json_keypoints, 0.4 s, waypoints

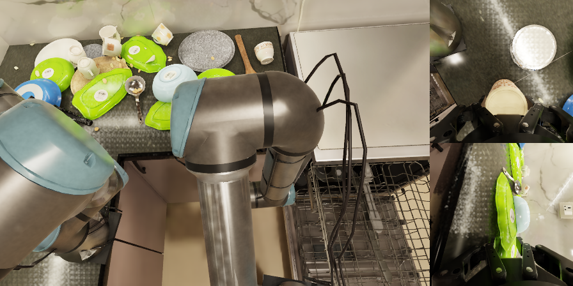R 457 93 38, 75 54 -39, 32 22 92, 50. L 213 477 64, 0 0 -100, 17 99 0, 87. Camera 38 -145 794, 40 20 -89, 32 -95 -7
{"right": {"points": [367.2, 28.6, 84.5, 445.9, 85.0, 5.4, 468.3, 100.7, 70.0]}, "left": {"points": [213.0, 476.7, 183.8, 222.5, 529.9, 63.9, 204.1, 424.0, 63.7]}}

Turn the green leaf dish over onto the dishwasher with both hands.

{"right": {"points": [384.4, 45.4, 83.4, 462.7, 101.6, 3.8, 485.4, 117.4, 68.0]}, "left": {"points": [215.4, 476.5, 227.6, 225.0, 528.3, 107.1, 206.0, 422.4, 108.1]}}
